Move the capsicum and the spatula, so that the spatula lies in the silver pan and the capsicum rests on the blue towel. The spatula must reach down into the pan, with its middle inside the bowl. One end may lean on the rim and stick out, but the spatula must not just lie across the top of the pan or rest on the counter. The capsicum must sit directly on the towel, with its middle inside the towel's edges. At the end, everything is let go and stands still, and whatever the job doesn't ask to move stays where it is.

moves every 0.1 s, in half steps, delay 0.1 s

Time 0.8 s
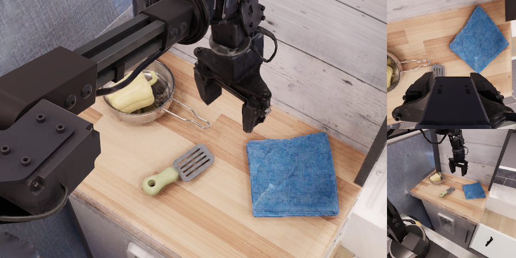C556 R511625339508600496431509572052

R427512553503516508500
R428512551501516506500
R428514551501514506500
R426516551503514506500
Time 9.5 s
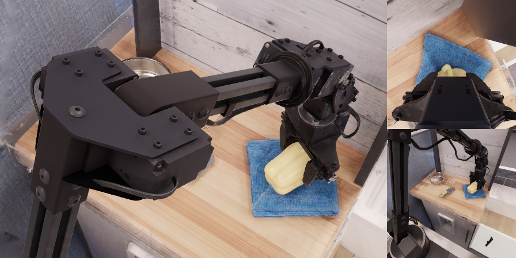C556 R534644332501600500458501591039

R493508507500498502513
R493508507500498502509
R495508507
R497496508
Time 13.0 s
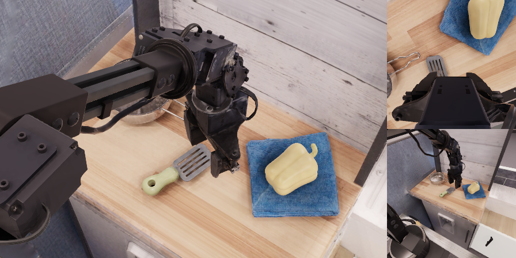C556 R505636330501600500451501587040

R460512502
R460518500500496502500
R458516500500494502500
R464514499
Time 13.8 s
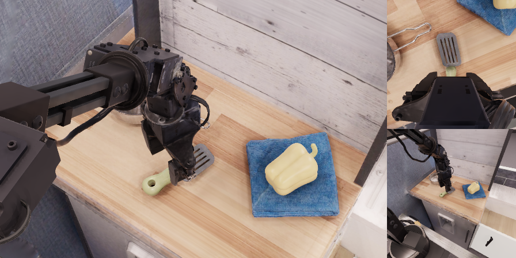C556 R495640330502600501447500585040

R488518499
R486520499
R486518499
R488512499
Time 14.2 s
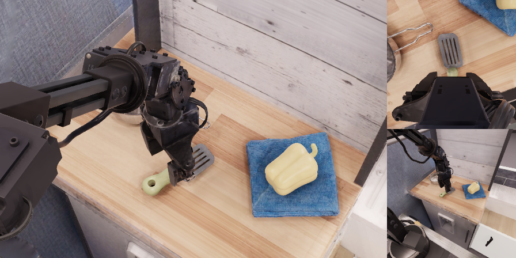C556 R494641331502600502447500585040

R488506501
R488506499
R488506501
R488506501
R488506501
R490506501
R490506499
R488506501
R488506499
R490506499
R488506499
R488506501
R488516497
R485528493
R485540493
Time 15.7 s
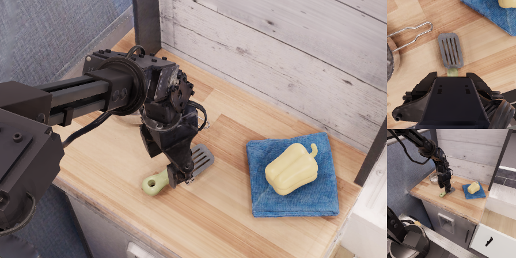C556 R494643330503600502447500585040

R486546495
R486538495498498504492
R486526497498498504492
R488514499498500502484
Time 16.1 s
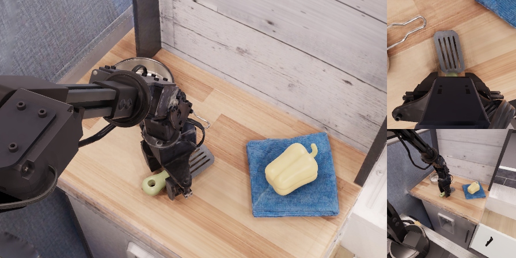C556 R494649330502600502447499585035

R488510499496500502484
R490506499498500502484
R490506499498498502488
R490496501498498502489
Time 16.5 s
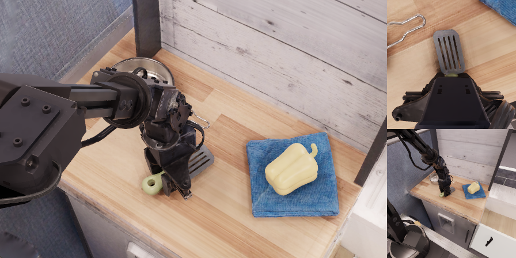C556 R494650330502600502447499585019

R492486505498500502492
R493462507498500502492
R490446505
R493442511
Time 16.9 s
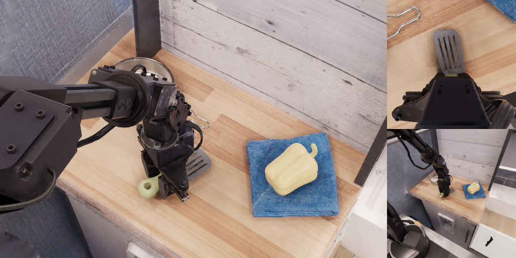C556 R493647328500600498447502585019

R495450511
R493472509
R493488507
R492498505
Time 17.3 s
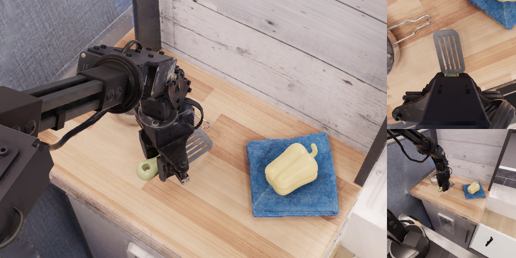C556 R493640329500600500447501585019

R492498505
R492498505
R492498505
R492498505
R492498505
R492498505
R494498503
R496500502
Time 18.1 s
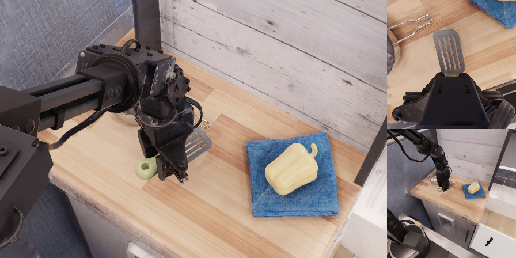C556 R492640329500600499447501585019

R498500502
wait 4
R492492521504500496490
R485484538507500491490
R479484554509498487490
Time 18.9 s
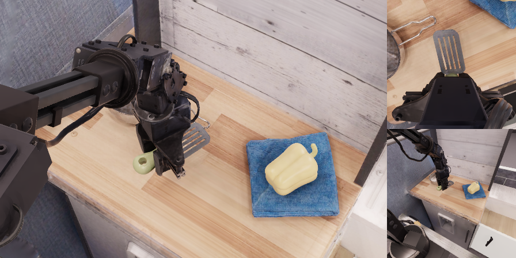C556 R491638332501600501448500585019

R476490563509496485490
R474490571511496485490
R474502569511496487490
R472510571511496485490
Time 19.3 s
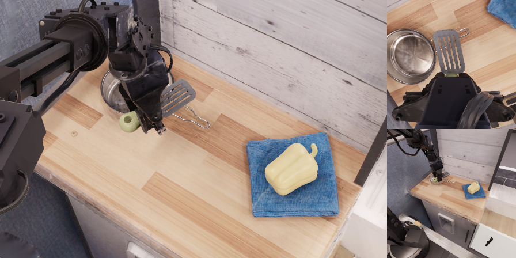C556 R487635344511599509448498585019

R472514571511496485490
R482510546507496491490
R487530535505498491490
R488548539507500487490
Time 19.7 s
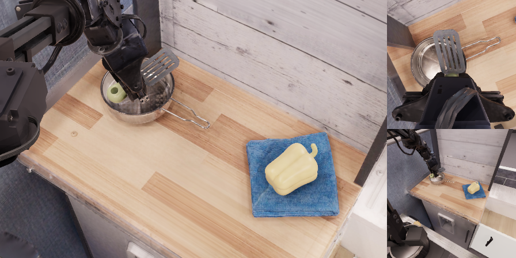C556 R483636356519597515447497585019

R485546534505496491490
R489546515
R498546504
R502538500
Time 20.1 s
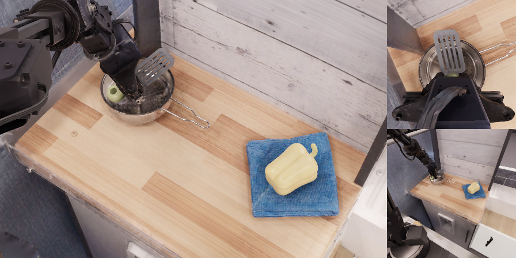C556 R482644361524595519447496584019

R502530496
R502516498498500500514
R502510498500500498514
R502508496498500498511
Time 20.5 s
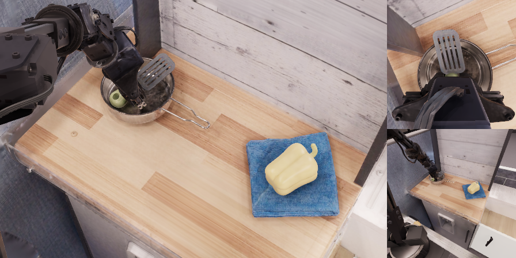C556 R482647362524595520447496585026

R502506498
R500494498
R500478502
R500448500
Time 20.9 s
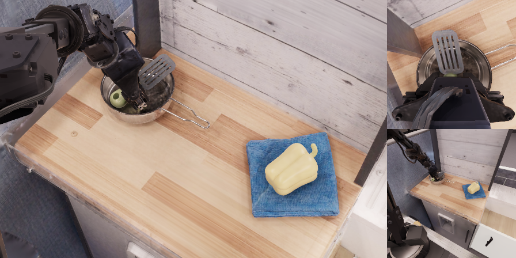C556 R482647362525595518447497585032

R498420504
R498416504504500502519
R498430504504498502519
R500464502502500502511
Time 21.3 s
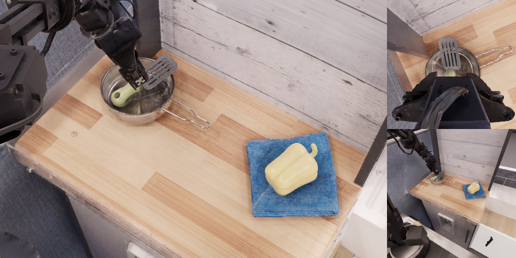C556 R482634362526595517446499584045

R500488502
hold
hold
hold
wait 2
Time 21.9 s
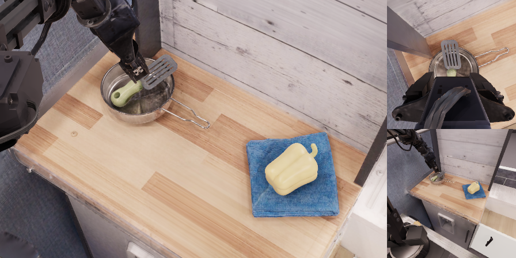C556 R482631362525595518446498584051

hold
hold
hold
hold
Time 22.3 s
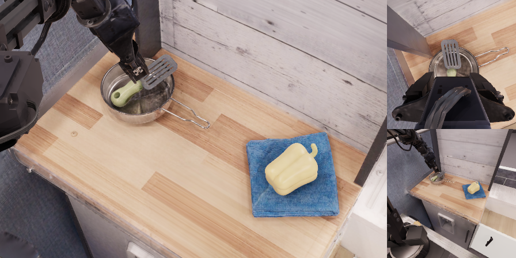C556 R482631362525595518446498584051

hold
hold
hold
hold
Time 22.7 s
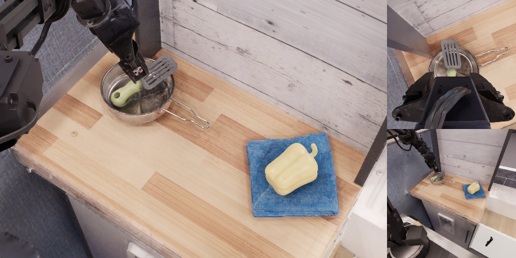C556 R482631362525595518446498584051

done
